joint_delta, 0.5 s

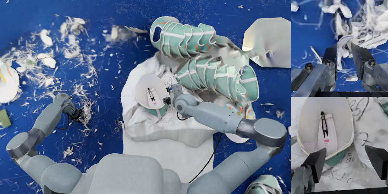R joints 20 40 -83 107 114 -26 39, 491 -146 262, 39 16 -91, 37 -93 -1, 60. L joints 34 -40 30 -60 -145 35 -53, 360 396 27, -14 -15 -98, 74 -68 0, 20. Camera 73 -33 1529, 31 2 -95, 8 -100 1

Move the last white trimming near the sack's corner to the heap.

R500500500500500500500501 L508512498476488482492514
